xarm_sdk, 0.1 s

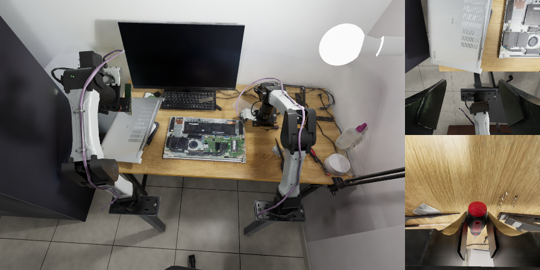R 406 -289 44, -2 0 -100, 100 3 -2, 29. L 275 351 307, 45 -1 -89, -1 -100 1, 87. Camera -198 17 945, 51 2 -86, 4 -100 1
right.set_servo_cartesian([406.2, -288.7, 44.1, -178.9, 0.1, 91.7])
right.set_gripper_position(280)
left.set_servo_cartesian([275.3, 350.5, 307.1, 179.3, -26.6, 0.0])
left.set_gripper_position(850)

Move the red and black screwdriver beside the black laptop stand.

right.set_servo_cartesian([413.4, -287.2, 33.6, -179.8, 0.5, 93.5])
right.set_gripper_position(0)
left.set_servo_cartesian([275.2, 350.4, 307.1, 179.2, -26.6, 0.0])
